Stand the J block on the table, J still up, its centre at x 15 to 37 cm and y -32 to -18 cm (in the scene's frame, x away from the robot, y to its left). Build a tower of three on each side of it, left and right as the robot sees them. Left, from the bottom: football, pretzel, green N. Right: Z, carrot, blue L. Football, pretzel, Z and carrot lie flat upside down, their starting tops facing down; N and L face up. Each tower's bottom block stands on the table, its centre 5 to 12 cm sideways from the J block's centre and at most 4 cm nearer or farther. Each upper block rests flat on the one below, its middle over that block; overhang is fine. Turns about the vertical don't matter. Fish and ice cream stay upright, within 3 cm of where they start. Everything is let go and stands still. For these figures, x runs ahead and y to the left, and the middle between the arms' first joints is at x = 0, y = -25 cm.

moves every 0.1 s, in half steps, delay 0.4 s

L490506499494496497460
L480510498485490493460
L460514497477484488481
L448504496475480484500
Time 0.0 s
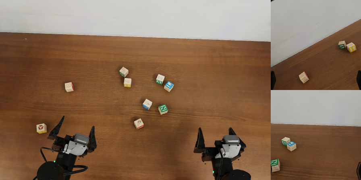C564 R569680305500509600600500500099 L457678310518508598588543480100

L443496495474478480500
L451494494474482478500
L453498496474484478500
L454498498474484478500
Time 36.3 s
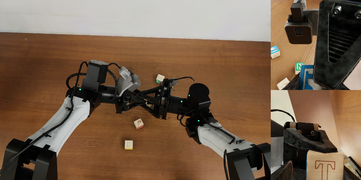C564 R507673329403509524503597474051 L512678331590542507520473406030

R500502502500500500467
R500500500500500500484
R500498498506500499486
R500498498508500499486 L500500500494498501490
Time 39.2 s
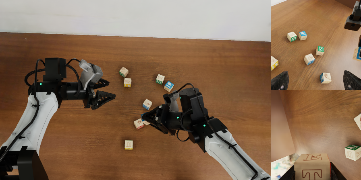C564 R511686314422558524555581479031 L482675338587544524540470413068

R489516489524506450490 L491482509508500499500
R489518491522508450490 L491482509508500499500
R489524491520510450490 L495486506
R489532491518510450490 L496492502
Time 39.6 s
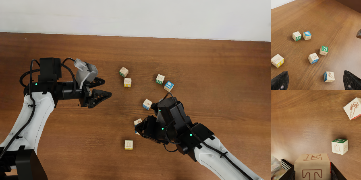C564 R506691305440576525576564488031 L480674339586543527542470414068

R489530489518512450490
R487528489520512450490
R487524493522512452490
R488524497522512454490
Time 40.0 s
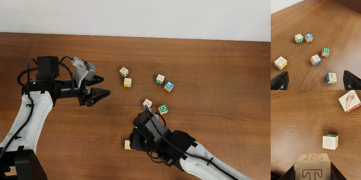C564 R502695299458586529589545496031 L479672340586542528542472413068

R495528510521512460490
R498530520519512464490
R504530528516512477490
R505524530513510489490
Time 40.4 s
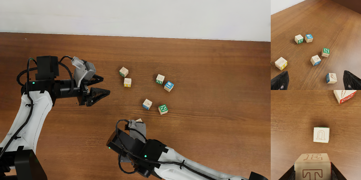C564 R499700293483592534598518501031 L478672340586542528542473413068

R506520526510508495490
R504520524506508497490
R510526519504506496490
R511528517502506496490
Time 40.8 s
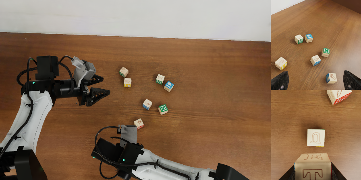C564 R498706294500592540600500500031 L478672340586542528542473413068

R516528519501506494490
R519534516501506492490
R521532514501504492490
R521526510499504492490
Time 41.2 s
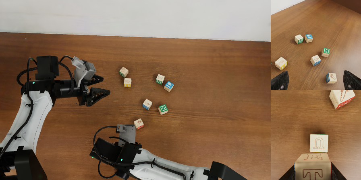C564 R495707295498590543600502499031 L478672340586542528542473413068

R525522510499504492490
R523520508499504492490
R521520508499504492490
R521520506499504492490
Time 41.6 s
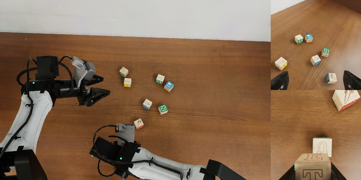C564 R495709297498590543600503499031 L478672340586542528542473413068

R518518504499504494490
R512510503
R504502504
hold
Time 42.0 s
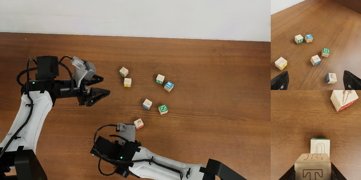C564 R496710297500590543600501498031 L478672340586542528542473413068

hold
hold
hold
R497506508502498500490
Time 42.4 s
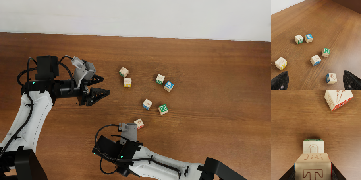C564 R498711297502590543600499497031 L478672340586542528542473413068

R495514514504498500490
R499520514
R505524510
R506520505
R504516504
R504508502
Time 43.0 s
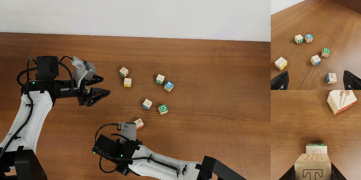C564 R497713300501590544600500497031 L478672340586542528542473413068

R504504500
R504504498
R502502498
hold
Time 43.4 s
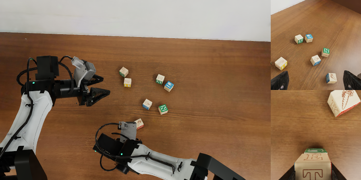C564 R497715301502590544600500497031 L478672340586542528542473413068

hold
R502502498500498500537
R502502498500498500537
R502500498500498500522
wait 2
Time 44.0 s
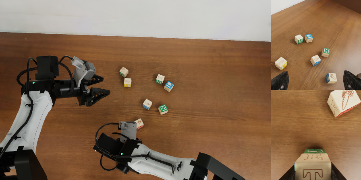C564 R498716301502590544600499497038 L478672340586542528542473413068

hold
R486464505505498508500
R475430510507496513500
R479404516507486515500
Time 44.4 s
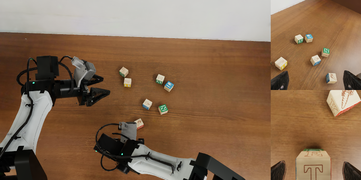C564 R498716301502590544600498498067 L478672340586542528542473413068

R482384522509478515500
R499394540509466511500
R515414553507458507500
R528442564502456504482
R530462564502454502482
R533478555500454498492
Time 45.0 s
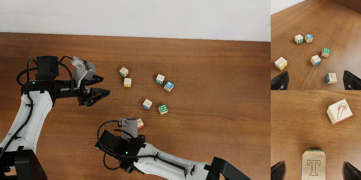C564 R498707303497588547600501504067 L478672340586542528542473413068

R534490549498454498500
R532492551498454500500
R529492552500454502500
R527496552500452502500
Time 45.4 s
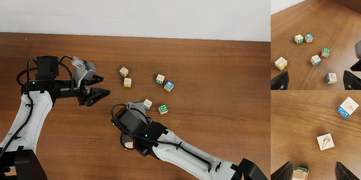C564 R506699317488587548598501521050 L478672340586542528542473413068

R525500554498452502500
R523504554496452502500
R517502563498452504500
R512492569501452506500
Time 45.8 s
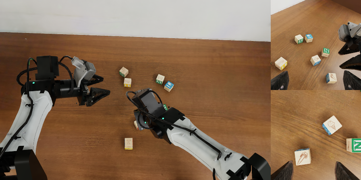C564 R514699327483587547594500534050 L478672340586542528542473413068

R512488569503454508500
R514490567501454508500
R518494565501454508500
R516492567501454508500
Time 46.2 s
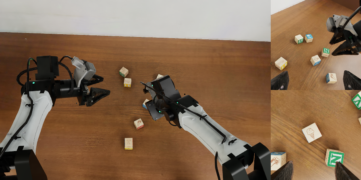C564 R525702338478589541586498551050 L478672340586542528542473413068

R516492567501454510500
R516490571503454512500
R516492569505456512500
R516496571505452512500
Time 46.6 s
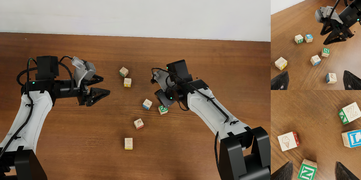C564 R531703348473589536578498563050 L478672340586542528542473413068

R512498567503450512500
R503496554505458512500
R490502545507460513500
R481504538507462513500
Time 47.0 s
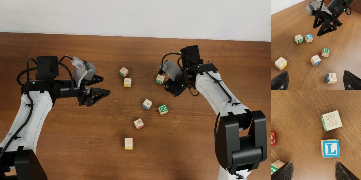C564 R540705360467590527564501577050 L478672340586542528542473413068

R476502530505470514500
R475508518503480514500
R471508513503488512500
R469508509501492512500
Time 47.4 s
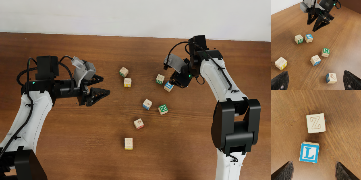C564 R543708368462590521551501586050 L478672340586542528542473413068

R469508511501494512500
R469508511501494512500
R469508511501496512500
R465508511503496512500
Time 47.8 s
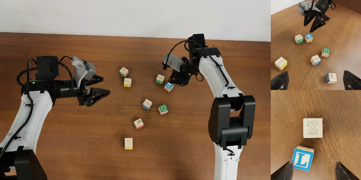C564 R543711370460590518543501590050 L478672340586542528542473413068

R463508509501496512500
R464508501499496512500
R466508497497496510500
R467506495495496510500
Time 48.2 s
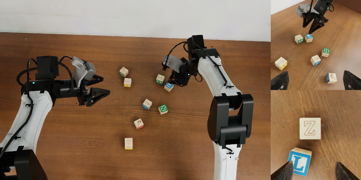C564 R542713371460589519543500590050 L478672340586542528542473413068

R469506493495496510500
R469506493495496510500
R469504493495496510500
R473504494495496510500
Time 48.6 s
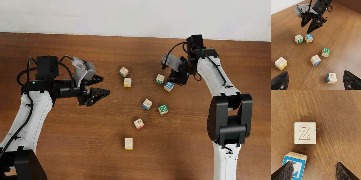C564 R542713373459589521543498590050 L478672340586542528542473413068

R484500497497498508500
R492494501
R498488504
R501488506
